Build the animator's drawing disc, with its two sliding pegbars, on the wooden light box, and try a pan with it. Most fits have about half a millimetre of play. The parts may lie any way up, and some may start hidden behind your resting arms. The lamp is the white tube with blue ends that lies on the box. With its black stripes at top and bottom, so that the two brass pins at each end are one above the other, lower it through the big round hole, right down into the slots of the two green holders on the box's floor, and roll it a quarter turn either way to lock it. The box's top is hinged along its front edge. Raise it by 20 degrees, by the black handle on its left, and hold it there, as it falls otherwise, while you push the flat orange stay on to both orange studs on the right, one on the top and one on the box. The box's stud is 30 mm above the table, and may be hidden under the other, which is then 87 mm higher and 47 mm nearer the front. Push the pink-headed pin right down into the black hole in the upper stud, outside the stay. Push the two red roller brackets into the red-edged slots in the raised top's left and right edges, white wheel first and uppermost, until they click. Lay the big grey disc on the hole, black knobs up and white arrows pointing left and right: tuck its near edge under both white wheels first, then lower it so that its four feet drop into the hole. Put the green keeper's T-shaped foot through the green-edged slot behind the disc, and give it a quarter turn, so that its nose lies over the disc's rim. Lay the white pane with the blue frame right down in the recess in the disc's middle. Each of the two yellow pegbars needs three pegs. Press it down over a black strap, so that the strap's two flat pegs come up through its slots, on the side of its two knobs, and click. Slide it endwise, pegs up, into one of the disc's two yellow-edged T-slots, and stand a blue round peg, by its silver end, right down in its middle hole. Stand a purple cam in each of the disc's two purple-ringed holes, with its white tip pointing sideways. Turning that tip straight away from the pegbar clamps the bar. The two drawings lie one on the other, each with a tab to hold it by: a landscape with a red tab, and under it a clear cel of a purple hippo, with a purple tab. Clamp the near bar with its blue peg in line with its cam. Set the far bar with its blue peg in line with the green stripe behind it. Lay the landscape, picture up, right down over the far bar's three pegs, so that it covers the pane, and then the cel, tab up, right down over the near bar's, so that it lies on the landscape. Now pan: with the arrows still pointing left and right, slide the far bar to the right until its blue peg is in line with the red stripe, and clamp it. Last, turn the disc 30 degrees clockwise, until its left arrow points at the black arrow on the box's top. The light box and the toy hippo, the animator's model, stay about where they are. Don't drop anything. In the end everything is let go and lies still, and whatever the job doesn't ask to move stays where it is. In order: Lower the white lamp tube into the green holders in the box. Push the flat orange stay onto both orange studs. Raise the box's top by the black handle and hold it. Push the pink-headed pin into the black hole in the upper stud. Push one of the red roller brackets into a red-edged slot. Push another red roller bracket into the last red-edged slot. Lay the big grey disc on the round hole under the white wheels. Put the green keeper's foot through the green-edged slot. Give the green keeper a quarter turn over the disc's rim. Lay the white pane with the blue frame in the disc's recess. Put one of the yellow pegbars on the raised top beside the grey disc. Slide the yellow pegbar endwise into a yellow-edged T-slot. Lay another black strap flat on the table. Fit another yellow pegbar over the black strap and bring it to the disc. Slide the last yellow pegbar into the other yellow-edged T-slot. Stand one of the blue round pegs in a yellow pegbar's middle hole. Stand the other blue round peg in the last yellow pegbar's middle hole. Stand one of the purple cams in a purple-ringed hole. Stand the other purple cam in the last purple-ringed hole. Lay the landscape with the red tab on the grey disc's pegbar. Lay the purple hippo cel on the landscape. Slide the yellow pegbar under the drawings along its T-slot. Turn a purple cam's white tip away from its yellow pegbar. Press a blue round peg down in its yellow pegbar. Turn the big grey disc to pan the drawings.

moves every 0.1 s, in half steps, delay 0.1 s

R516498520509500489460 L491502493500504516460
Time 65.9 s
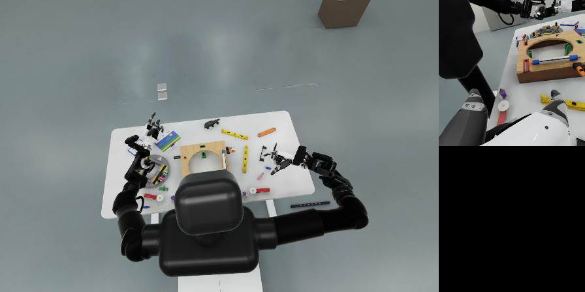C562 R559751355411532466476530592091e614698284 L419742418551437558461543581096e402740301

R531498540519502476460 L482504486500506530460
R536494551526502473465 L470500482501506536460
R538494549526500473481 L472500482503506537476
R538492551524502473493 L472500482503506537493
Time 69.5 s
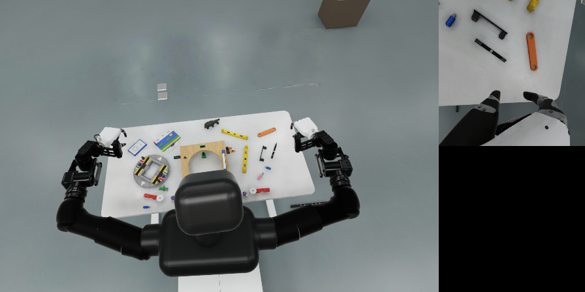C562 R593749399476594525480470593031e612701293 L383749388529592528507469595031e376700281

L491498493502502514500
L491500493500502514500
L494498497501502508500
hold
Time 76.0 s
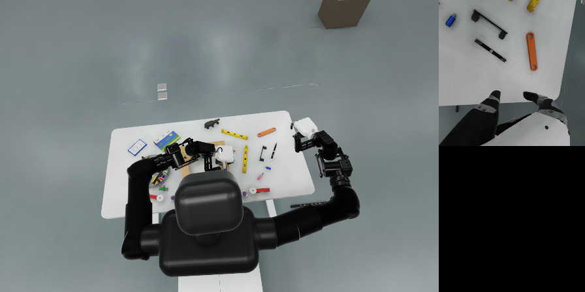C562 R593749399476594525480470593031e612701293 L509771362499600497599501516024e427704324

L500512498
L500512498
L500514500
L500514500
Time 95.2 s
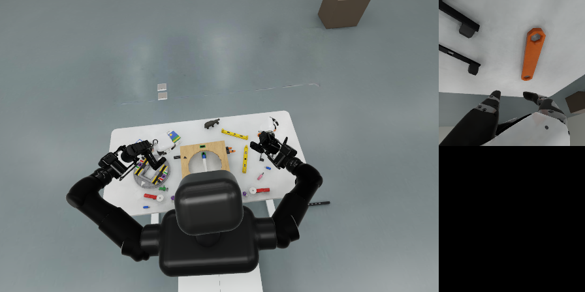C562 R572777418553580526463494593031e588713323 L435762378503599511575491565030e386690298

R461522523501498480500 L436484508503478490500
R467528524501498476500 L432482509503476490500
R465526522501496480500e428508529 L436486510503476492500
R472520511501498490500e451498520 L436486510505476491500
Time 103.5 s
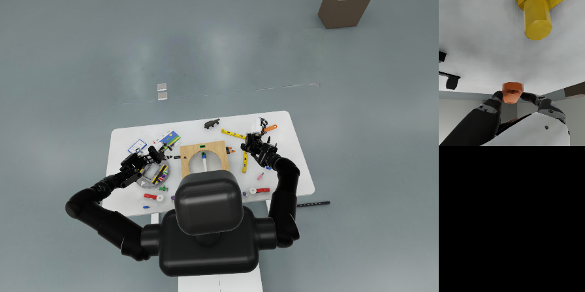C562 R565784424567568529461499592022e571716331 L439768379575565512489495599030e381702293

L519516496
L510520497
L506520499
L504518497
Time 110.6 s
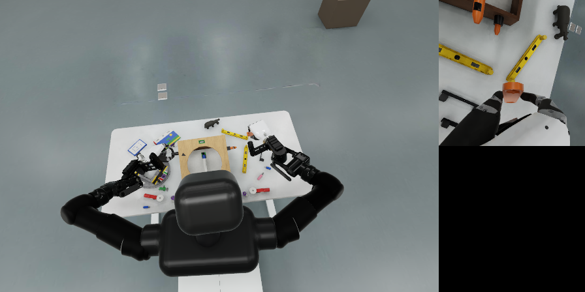C562 R539757400469590530472461588022e603706310 L443761374575562522489479597016e378702288

R478522465495496536490
R476526465498496534490
R476530465498496534490
R476538469496496532490
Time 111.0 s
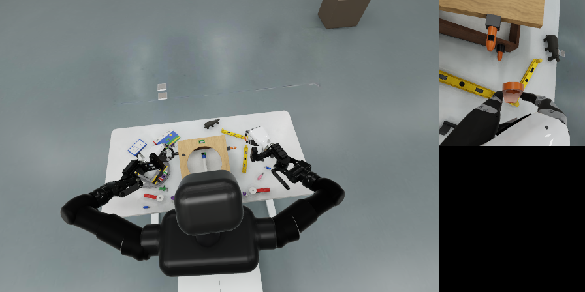C562 R534759394446579528480455587022e605711306 L443761374575562522489479597016e378702288

R481540475495498526490
R485534478495498520490e496548485
R488524484498498514490e496540485
R488530482495498507490
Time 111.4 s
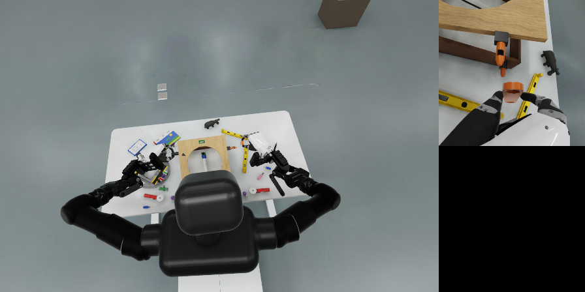C562 R530763391432568527486452587022e604719304 L443761374575562522489479597016e378702288

R485518490
R487508494499500504490
R489508494
R489508493
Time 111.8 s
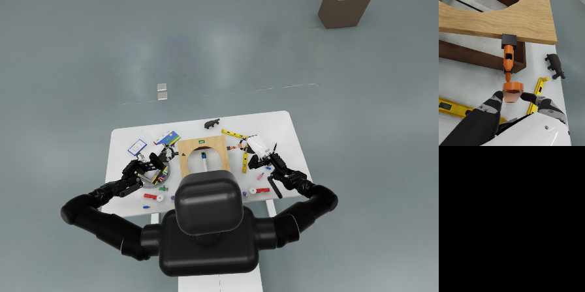C562 R528766389430566526488453587022e603722303 L443761374575562522489479597016e378702288

R487506492500498502490e497522490
R487506494e495526489
R491518489496500501490
R497510494
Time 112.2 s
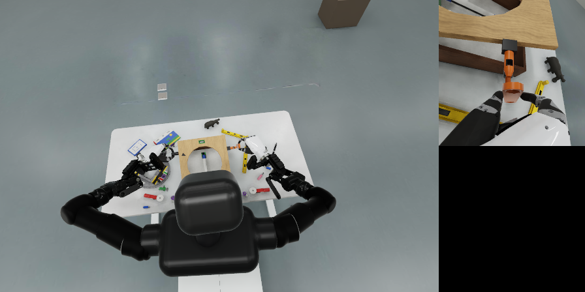C562 R526767388429565526488453587022e603725303 L443761374575562522489479597016e378702288

R498502498
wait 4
L500504500
L500506502
L500504502
hold
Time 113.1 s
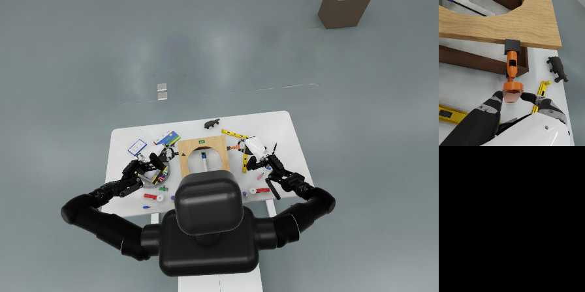C562 R525767388429565525488453588022e602726302 L443761375575562522489479597016e378702288

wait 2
R496500498502498502490
R490502497501496504490
R494502499
R494500499
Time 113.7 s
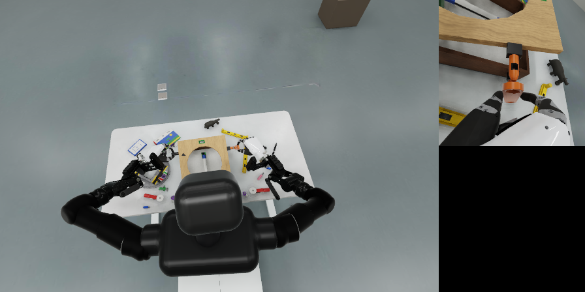C562 R524768387427564524487452587022e602727302 L443761375575562522489479597016e378702288

R492500499e497514494
R488500498e495518493
R491508495
R491504495
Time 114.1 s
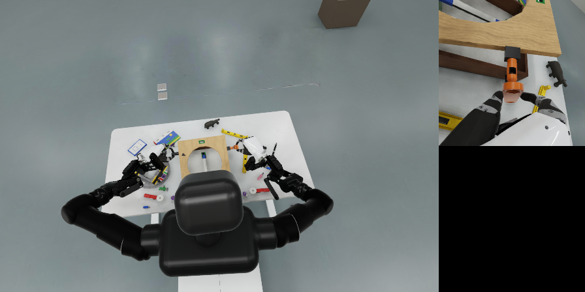C562 R523767387427564525487452587022e601729302 L443761375575562522489479597016e378702288

R490498499
R488500498
R490500499
R490498497
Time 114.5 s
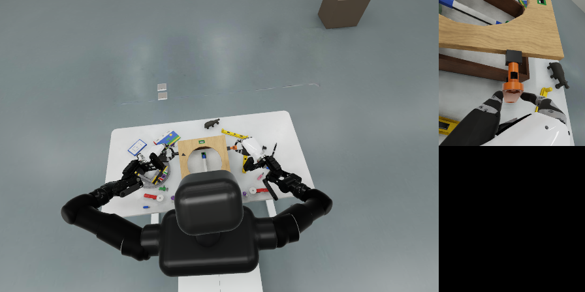C562 R521768387427564525488452587022e601730302 L443761375575562522489479597016e378702288

R488498496e495514495
R486500496e495516495
R488502496
R490500497
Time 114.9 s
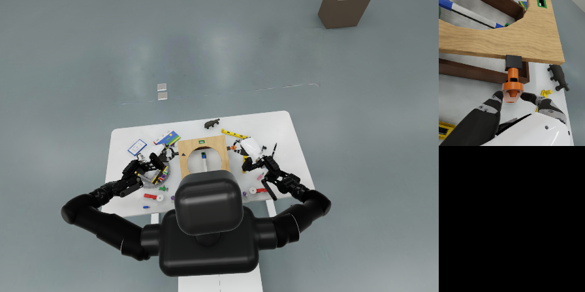C562 R519768387427564525487452587022e600731301 L443761375575562522489479597016e378702288

R488500496
R486500496
R490500497
R490500499
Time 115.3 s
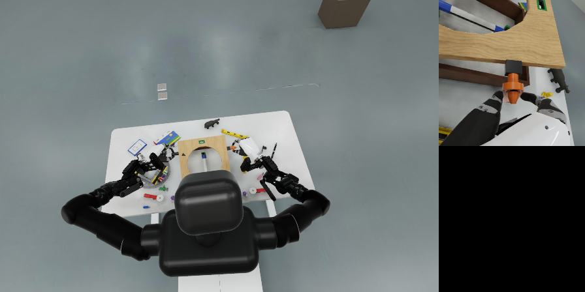C562 R518768387427564525488452587022e599732302 L443761375575562522489479597016e378702288

R486500498
R484500496
R488500496
R488500496
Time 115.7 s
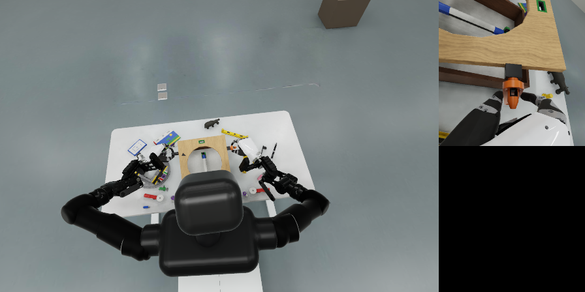C562 R516768387427564525488452587022e599732302 L443761375575562522489479597016e378703288

R488500496e495512495
R488500496e495512495
R489502494
R489500494
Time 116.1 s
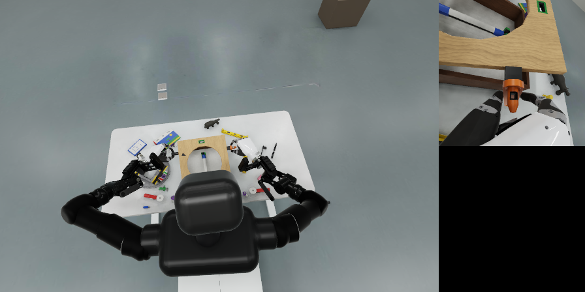C562 R515768387428564525488452587022e598734302 L443761375575562522489479597016e378702288

R500500500500500500490
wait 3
R498500500
R496500499
R494500499
R492500499
R492500497
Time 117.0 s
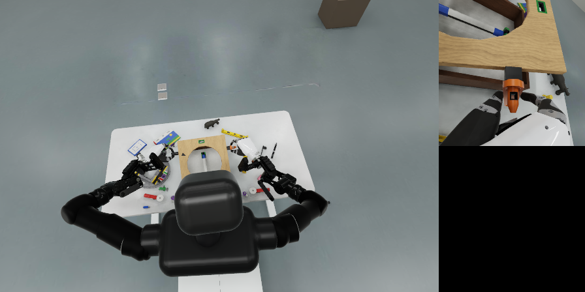C562 R515768387428564526488452587022e598734302 L442761375575562522489479597016e378702288

R490500497
R490500497
R490500497
R490500497
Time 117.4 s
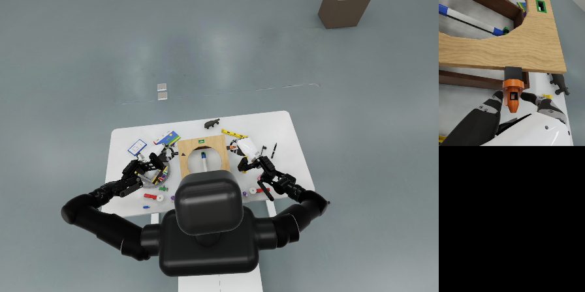C562 R515768387428564526489452587022e598734302 L442761375575562522488479597016e378702288

R491500495
R491500495
R491500495
R491500495
R491500495
R493500495500498500524 L502500498498500500524
R493500495500498500524 L500500498498500500524
R492500497500498500516 L500500498500500500516
R498500502500500500505 L496502501500500500505
hold
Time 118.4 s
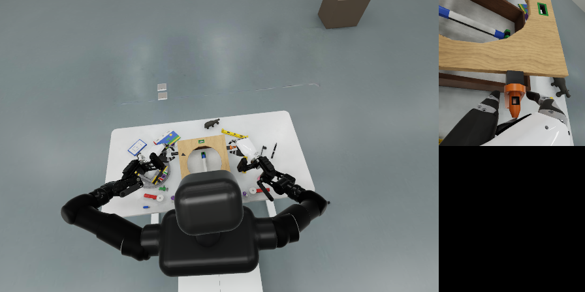C562 R514768386428564525488452587037e598734302 L443761375576562522489479597030e378702288

L496502501
R518500502 L498482500
R536500505 L498464498
R553506497499498492500 L473454505503500508496
